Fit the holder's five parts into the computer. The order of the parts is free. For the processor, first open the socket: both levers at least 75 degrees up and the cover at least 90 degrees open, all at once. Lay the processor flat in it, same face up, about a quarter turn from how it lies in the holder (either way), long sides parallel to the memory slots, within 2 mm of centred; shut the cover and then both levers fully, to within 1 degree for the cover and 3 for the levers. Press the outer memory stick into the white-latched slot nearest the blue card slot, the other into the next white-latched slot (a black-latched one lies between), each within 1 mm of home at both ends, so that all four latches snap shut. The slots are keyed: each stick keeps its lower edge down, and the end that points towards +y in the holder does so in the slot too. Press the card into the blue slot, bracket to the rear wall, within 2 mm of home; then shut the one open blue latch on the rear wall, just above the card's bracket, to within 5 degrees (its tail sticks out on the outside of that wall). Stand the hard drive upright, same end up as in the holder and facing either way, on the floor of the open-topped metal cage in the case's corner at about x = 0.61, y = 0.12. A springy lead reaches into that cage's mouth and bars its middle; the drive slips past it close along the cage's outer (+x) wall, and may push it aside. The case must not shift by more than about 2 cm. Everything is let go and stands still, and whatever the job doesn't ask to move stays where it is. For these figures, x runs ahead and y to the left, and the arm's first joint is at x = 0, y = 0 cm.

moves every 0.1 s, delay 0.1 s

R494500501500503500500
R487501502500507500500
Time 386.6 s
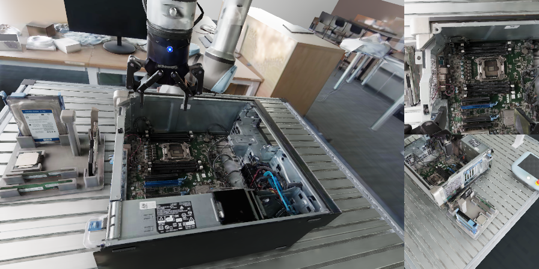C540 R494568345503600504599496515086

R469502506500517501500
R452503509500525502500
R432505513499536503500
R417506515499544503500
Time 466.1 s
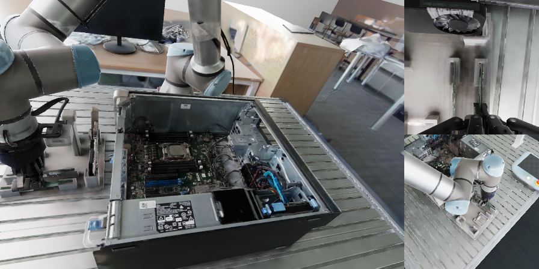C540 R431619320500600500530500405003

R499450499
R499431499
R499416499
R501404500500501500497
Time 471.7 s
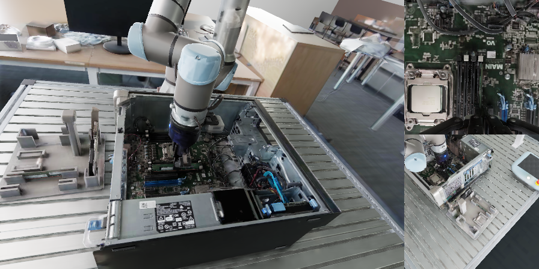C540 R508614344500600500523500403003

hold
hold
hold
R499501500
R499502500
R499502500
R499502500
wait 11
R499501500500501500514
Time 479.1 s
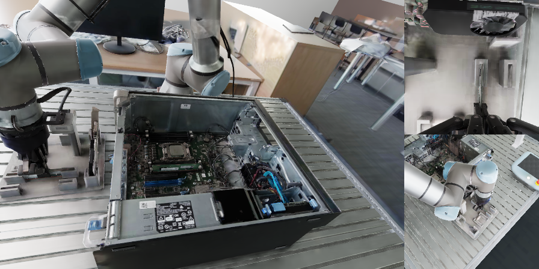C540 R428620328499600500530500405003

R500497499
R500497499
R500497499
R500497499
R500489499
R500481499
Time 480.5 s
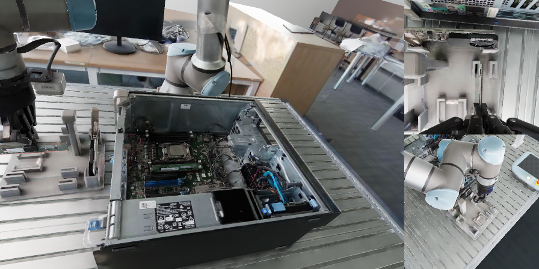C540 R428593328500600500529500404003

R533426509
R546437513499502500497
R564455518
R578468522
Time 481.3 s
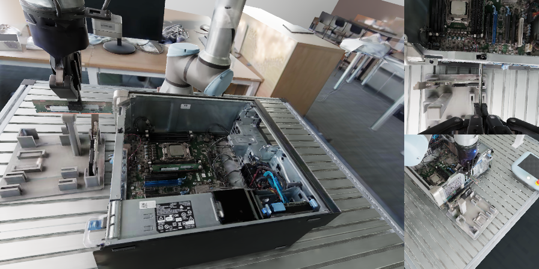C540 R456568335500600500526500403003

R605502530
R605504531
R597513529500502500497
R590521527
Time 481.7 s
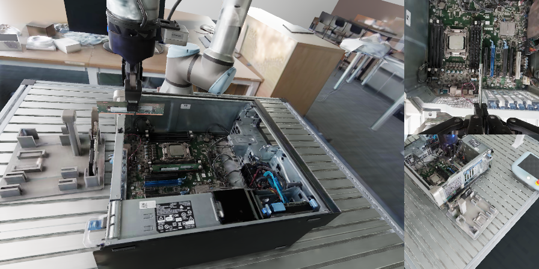C540 R484568342500600500525500403003

R575535522
R562547518
R544564513
R530578509
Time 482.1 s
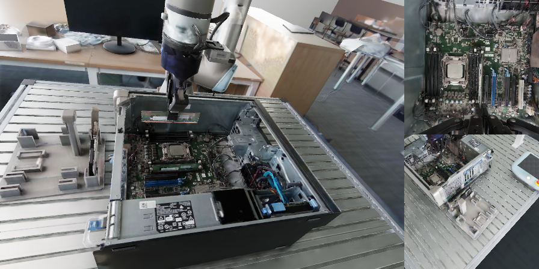C540 R502576347500600500524500403003

R518588506
R510593504
R505579503
R503565503
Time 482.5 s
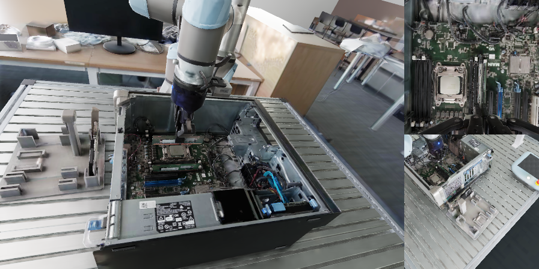C540 R506597348500600500523500403003

R501546502
R501532502
R501520501
R501512501
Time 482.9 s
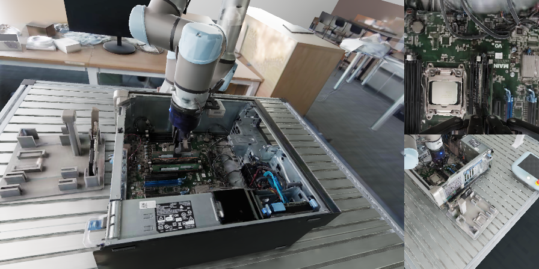C540 R506607348500600500523500403003

R500507501
R500504501
R500503501
R500502501
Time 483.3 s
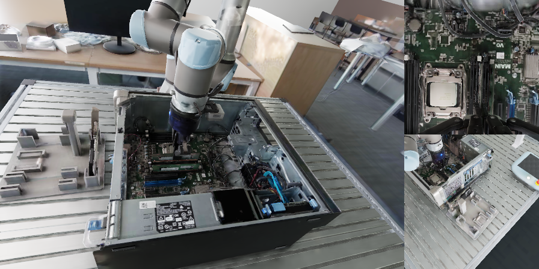C540 R506609348500600500524500403003

R500502501
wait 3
R500502500
R500503500
R500503500
R500504500
R500504500
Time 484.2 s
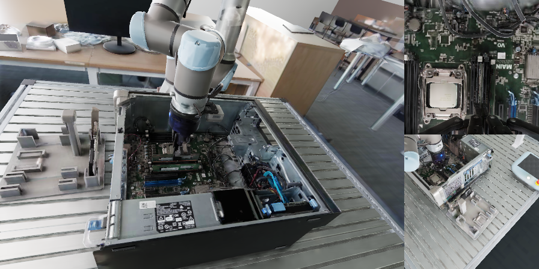C540 R506610348500600500524500403003

R500504500500501499497
R500504500
R500503500
R500503500
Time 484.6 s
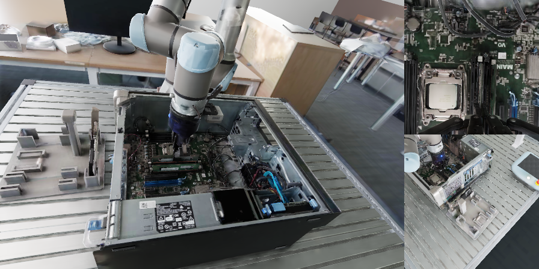C540 R506611348500600500523500403003

R500503500
R500504500
R500504500
R500504500
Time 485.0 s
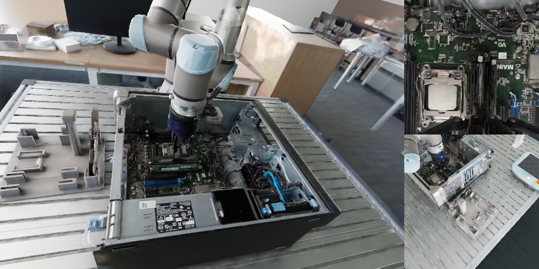C540 R506612349500600500523500403003

R500503500
R500503500
R500503500
R500504500
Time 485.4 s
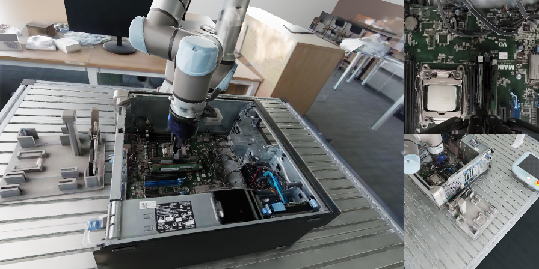C540 R506612349500600500523500403003

R500504500
R500503500
R499503500
R499503500
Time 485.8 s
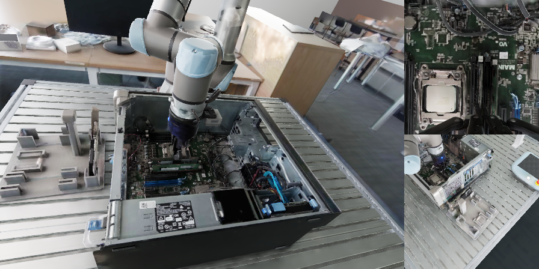C540 R507613348500600500523500403003

R499504500
R500504500
R500503500
hold
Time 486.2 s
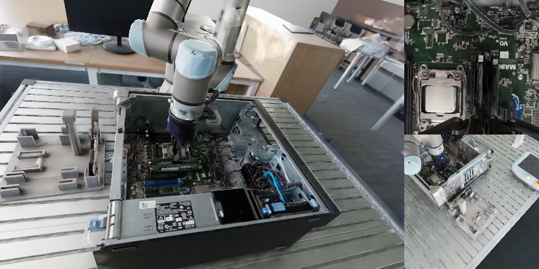C540 R506614348500600500523499403003

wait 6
R500501500
R500502500
hold
hold
hold
hold
R500500501500500500514
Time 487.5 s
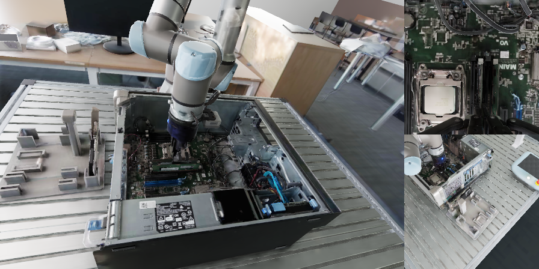C540 R506615348500600500523499403003

R500499501500500500510
R500499501500500500510
R500499501500500500510
R500491500
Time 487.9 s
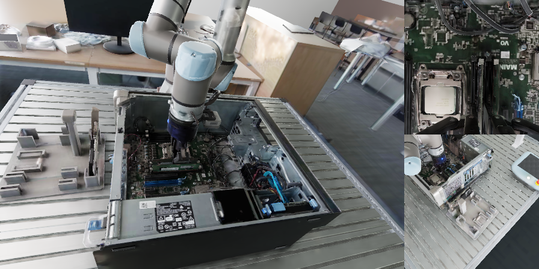C540 R506615349500600500523500403013

R500483499
R500468499
R500454498
R500433499500504500500
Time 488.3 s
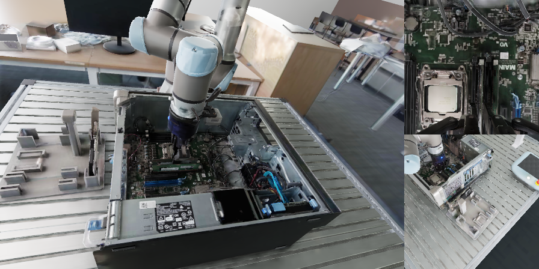C540 R506611349500600500523500403013

R500416499500508500500
R499406499501522501500
R498401500502535501500
R485411499503546501533
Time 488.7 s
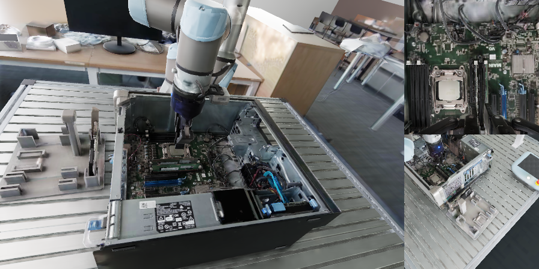C540 R506591348500600501512501401013

R472422499503554501533
R445441496503558501533
R422456494503560501533
R404472492503561501521
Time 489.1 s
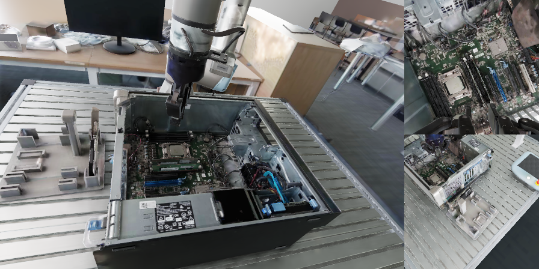C540 R498573348500600503467503406039

R393483491504561501506
R393497491504562501500
R396507492504562501500
R409522493503554501500
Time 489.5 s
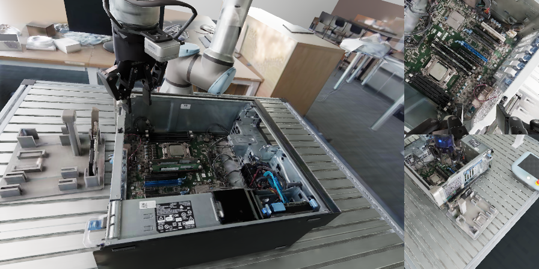C540 R476570346502600505429505430046

R421534494503546501500
R439552495502531501500
R454565496501519501500
R470565498501510500500
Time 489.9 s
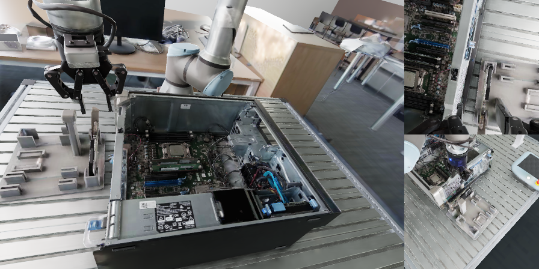C540 R455579344503600507407506465046

R482559499500505500500
R490541500
R495526500
R498514500
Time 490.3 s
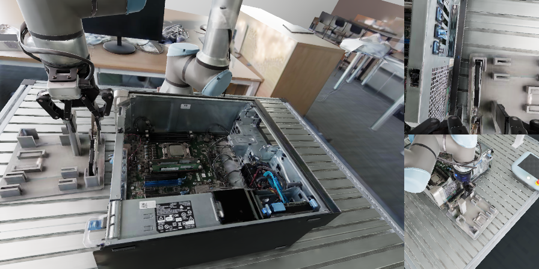C540 R451591344504600507405506468046

R499507500
R500504500
hold
hold
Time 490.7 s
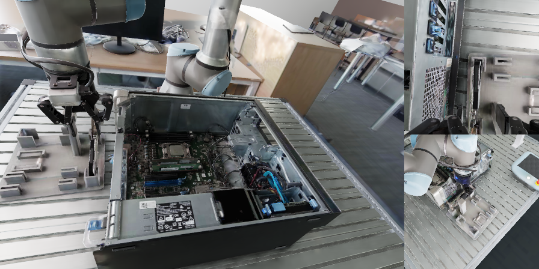C540 R451594344504600507405506469046

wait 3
R499505500
R499511500
R499523500
R499534501
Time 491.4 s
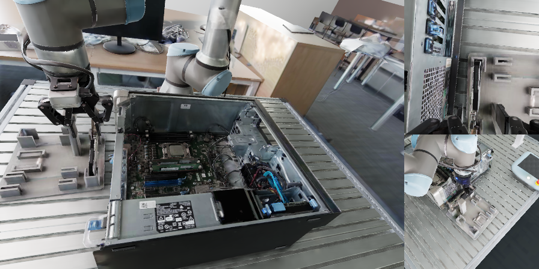C540 R451596344504600507405506469046

R499537501500500501500
R499537501
R500531500
R500526500
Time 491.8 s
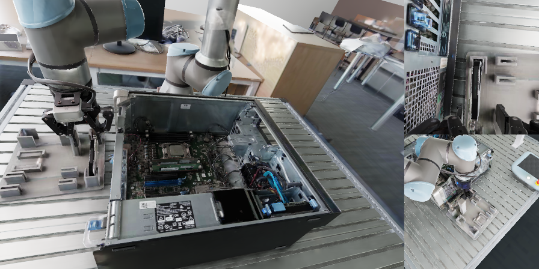C540 R450604344503600507405505469046

R500518500
R501511500
R501506500500499500460
R501503500500499500460
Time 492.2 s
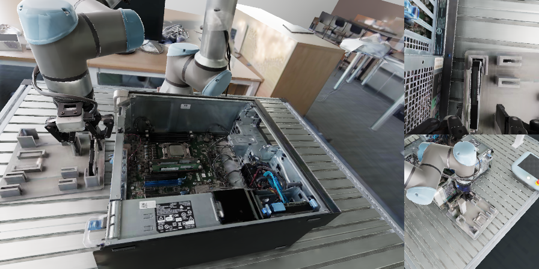C540 R450608344503600507405505469046

R501502500500499500460
hold
R500501500500500500467
R500500500500500500481
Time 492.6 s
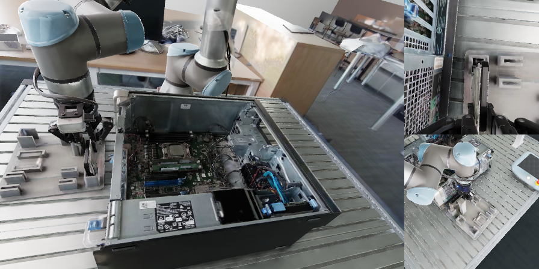C540 R450609344503600507405505469016

R500500500500500500484
R500500500500500500484
R500492500500500500484
R500484500
R500472500
R500460499
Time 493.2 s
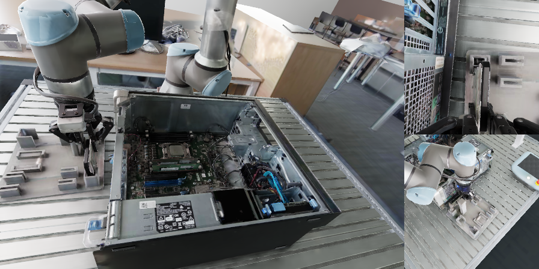C540 R450607344503600507405505469016

R500447499
R500436499
R500420499500496501490
R500408499499491500490
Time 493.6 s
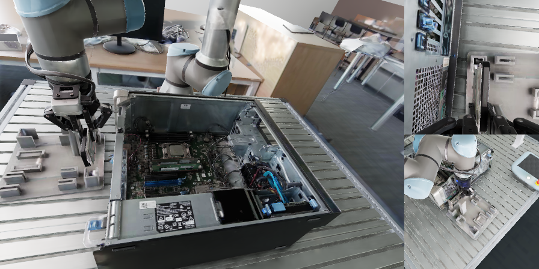C540 R450594344503600507405505469016

R501400499499478500490
R502395500498465500490
R514404498497455500490
R526414496497449499490
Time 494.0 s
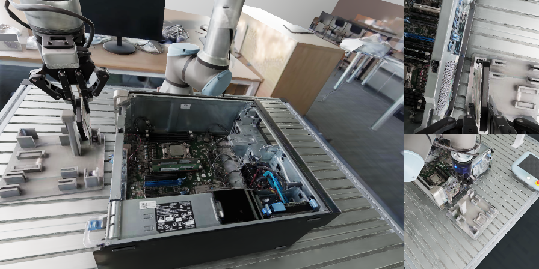C540 R450571344502600506413505451016

R549435491497445499490
R569452486497444499490
R587469482496443499490
R599481480496443499490
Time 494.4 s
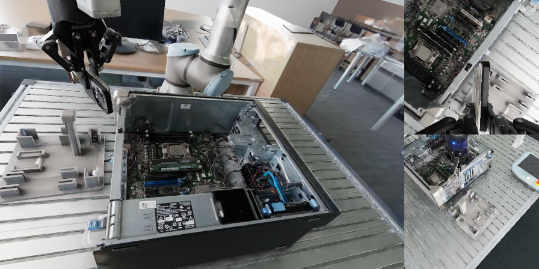C540 R460557342501600505439505421016

R606489479496442499490
R609494479496442499490
R601504480497444499490
R591513482497447499490
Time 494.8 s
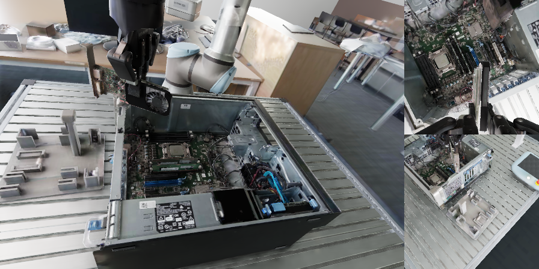C540 R488554336500600502489502401016

R568536485498461499490
R547556488498474499490
R525577492499485500490
R510593495499492500490
